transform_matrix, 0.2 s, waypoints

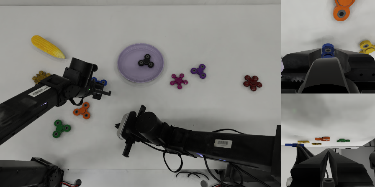R 165 79 58, 29 79 -54, -94 35 0, 0. L 316 179 41, 43 -11 -90, 25 97 0, 27. Camera 4 -6 700, 41 1 -91, 0 -100 -1
right matrix: -0.186 -0.938 0.291 0.165 -0.509 0.345 0.788 0.079 -0.840 -0.002 -0.542 0.058; gripper: 0.000
left matrix: -0.869 0.254 0.426 0.316 0.229 0.967 -0.109 0.179 -0.440 0.002 -0.898 0.041; gripper: 0.027

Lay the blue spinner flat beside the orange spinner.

right matrix: -0.187 -0.938 0.292 0.165 -0.510 0.346 0.788 0.079 -0.840 -0.002 -0.543 0.058
left matrix: -0.849 0.328 0.415 0.266 0.295 0.945 -0.143 0.173 -0.439 0.000 -0.899 0.068; gripper: 0.011
